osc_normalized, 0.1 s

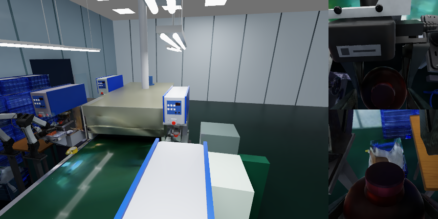R 172 8 268, -13 88 -45, 99 10 -10, 69. L 177 33 333, 1 -76 -64, -99 -7 7, 49. Camera -1129 -1723 1119, 93 19 -31, 20 -98 0

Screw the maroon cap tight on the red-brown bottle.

[-0.001, -0.001, 0.002, 0.001, -0.016, -0.056, -0.13, 0.000, 0.002, 0.003, 0.007, 0.031, 0.115, -0.01]
